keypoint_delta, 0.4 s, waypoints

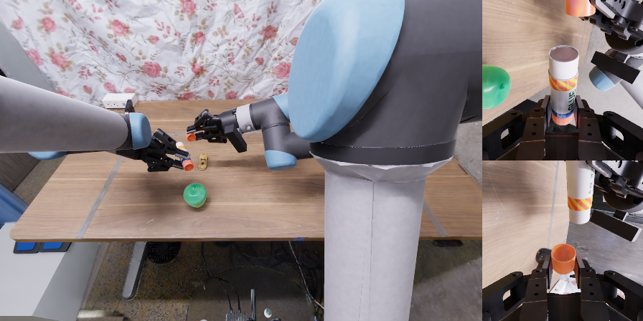R -148 442 539, -92 37 10, -38 -91 -15, 25. L -168 441 425, 93 36 -10, 37 -91 17, 25. Camera 620, -1 72 69, 100 1 0

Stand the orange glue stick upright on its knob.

R531511486516519442528569467 L475510470477561520491511549
